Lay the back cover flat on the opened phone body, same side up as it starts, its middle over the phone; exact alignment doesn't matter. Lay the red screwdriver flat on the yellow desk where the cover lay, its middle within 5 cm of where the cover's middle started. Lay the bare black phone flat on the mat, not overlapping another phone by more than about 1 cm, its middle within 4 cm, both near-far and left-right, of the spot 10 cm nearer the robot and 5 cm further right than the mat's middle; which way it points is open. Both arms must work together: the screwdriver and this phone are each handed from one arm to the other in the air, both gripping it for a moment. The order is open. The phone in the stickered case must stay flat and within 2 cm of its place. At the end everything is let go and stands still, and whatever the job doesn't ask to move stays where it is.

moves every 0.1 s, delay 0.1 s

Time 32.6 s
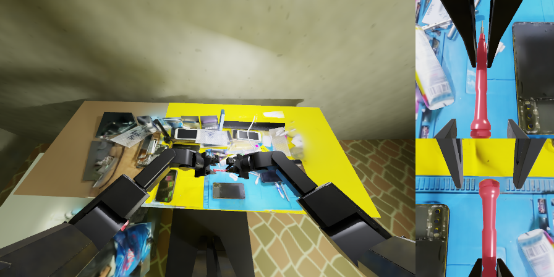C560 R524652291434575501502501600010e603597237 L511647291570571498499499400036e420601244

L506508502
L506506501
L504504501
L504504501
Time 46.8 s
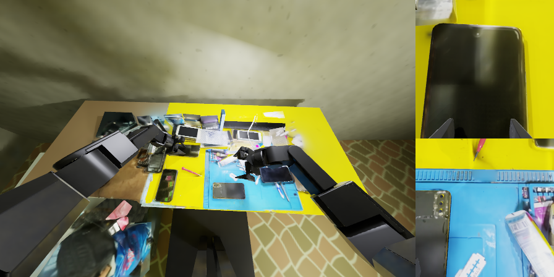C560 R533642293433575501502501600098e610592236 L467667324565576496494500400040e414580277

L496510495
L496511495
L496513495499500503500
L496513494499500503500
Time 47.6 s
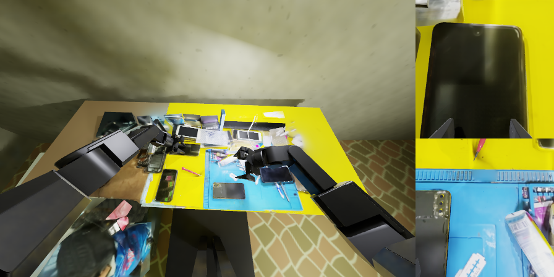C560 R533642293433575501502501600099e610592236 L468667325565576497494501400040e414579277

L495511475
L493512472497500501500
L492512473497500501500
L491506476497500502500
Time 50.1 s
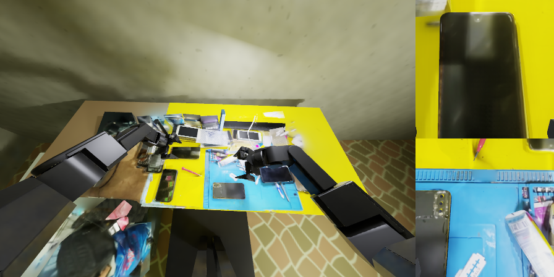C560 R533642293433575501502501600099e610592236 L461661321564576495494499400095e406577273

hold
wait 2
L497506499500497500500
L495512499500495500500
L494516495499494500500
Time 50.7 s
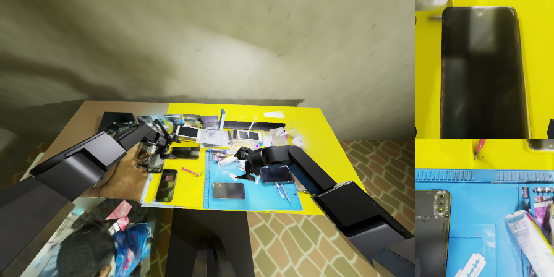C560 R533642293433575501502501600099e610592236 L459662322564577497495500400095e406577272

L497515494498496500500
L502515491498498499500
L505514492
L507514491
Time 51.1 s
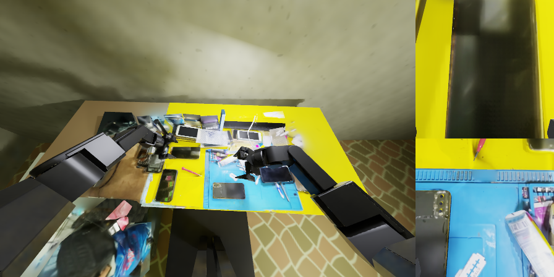C560 R533642293433575501502501600099e610592236 L455664324563578501500501400095e406577272

L510515491
L513514492
L514511493
L513507494
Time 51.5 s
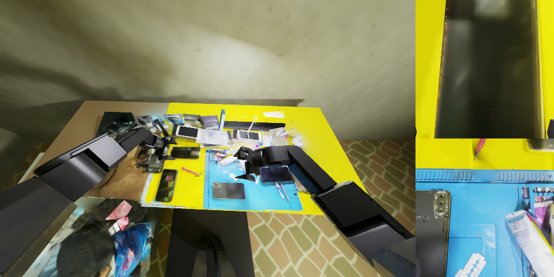C560 R533642293433575501502501600099e610592236 L454668323563578501501500400095e407578273

L512505495
L513504495
L512504495
L513504495
L510504496
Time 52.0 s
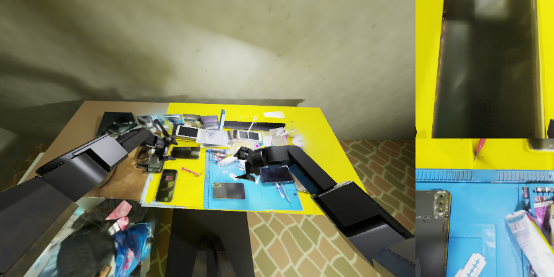C560 R533642293433575501502501600099e610592236 L455668323563578500501500400095e408578273

L505504495
L501503495
L500503496
hold
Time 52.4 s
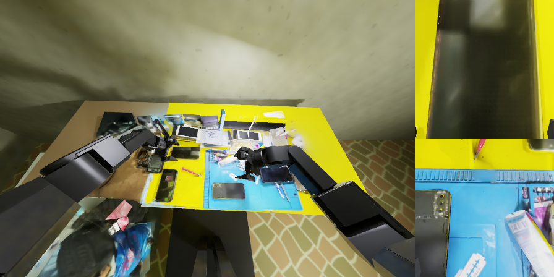C560 R533642293433575501502501600099e610592236 L458669322564577500500500400095e409579273

hold
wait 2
L500501499500500500460
L500501498500500500460
L500500499499500500460
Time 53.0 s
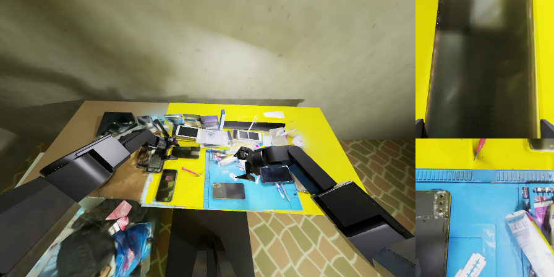C560 R533642293433575501502501600099e610592236 L458669322564577500500500400081e409579273

L500500498499500500460
L500500499500500500460
L500500499500500500460
L500484496
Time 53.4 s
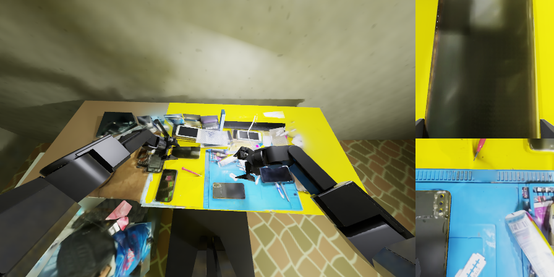C560 R533642293433575501502501600099e610592236 L458669322564577500500500400081e408579272

L500467493
L504456491
L507448502505500498490
L521458502506501497490
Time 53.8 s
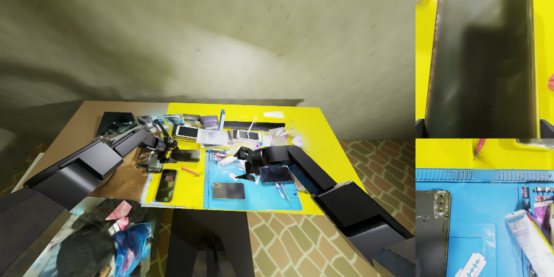C560 R533642293433575501502501600099e610592236 L459662315561579496500494400081e403580265

L530473496506501497490
L533483490503501497490
L536485490503501497490
L542484495504501496490
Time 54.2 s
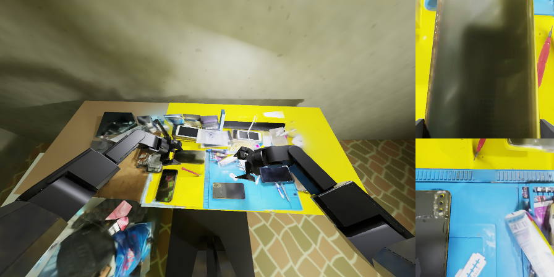C560 R533642293433575501502501600099e610592236 L467656309561579496500495400081e402584258

L544485494504501496490
L541487492503501497490
L541487492503501496490
L540486493504500496490
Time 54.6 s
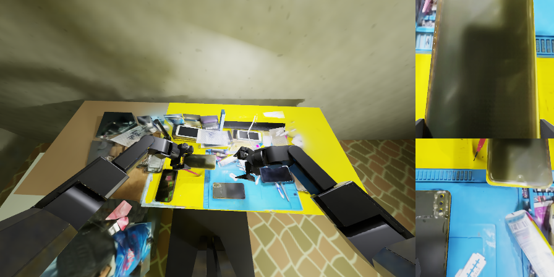C560 R533642293433575501502501600099e610592236 L481655303561579496499496400081e407590254

L541486493503500496490
L541486491503501496490
L538486494503500497490
L527487497503501497490
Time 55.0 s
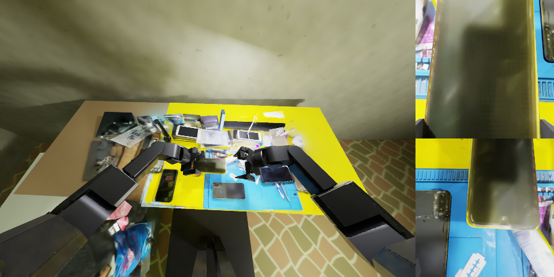C560 R533642293433575501502501600099e610592236 L494654298561579497499497400081e412595250

L523488497502501496490
L519490499502500498490
L522490498502500497490
L522489498502501496490
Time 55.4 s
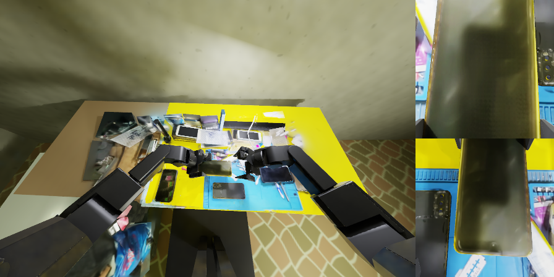C560 R533642293433575501502501600099e610592236 L500653294561579497499497400081e416597248

L518490501503501497490
L514491503503500498490
L513490502
L513490501
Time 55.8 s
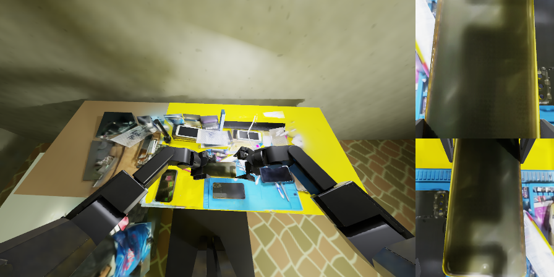C560 R533642293433575501502501600099e610592236 L505653293562578497499497400081e419599248

L514490502502501498490
L513490503502501498490
L511490504502500497490
L508491505503500498490
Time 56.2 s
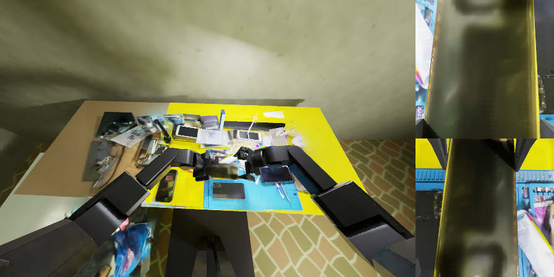C560 R533642293433575501502501600099e610592236 L507653291562579496498497400081e420600247

L506491506503500498490
L506490506502500498490
L506491506502500498490
L506491507502500497490
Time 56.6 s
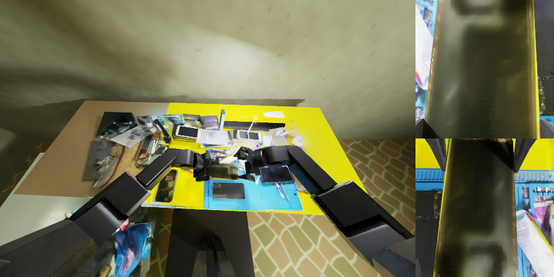C560 R533642293433575501502501600099e610592236 L507653291562579497498497400081e420600247

L505492506502500498490
L502495505
L501496504
L501497503
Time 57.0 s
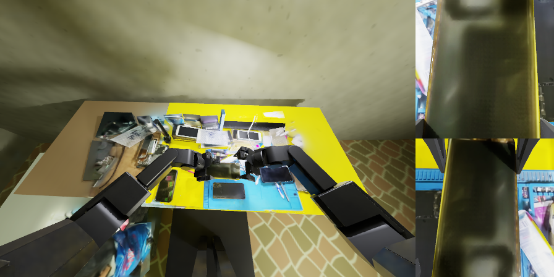C560 R533642293433575501502501600099e610592236 L509652291563578497498498400081e421600247

L501498503
L501498503
L500498503
L500498503
L500499502
hold
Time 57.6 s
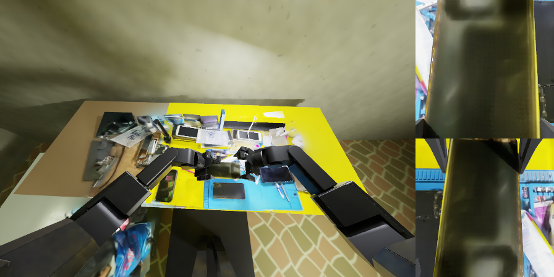C560 R533642293433575501502501600099e610592236 L509651292563577498498498400081e421600247

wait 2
R492509499
R485515498
R483516496
R483516495
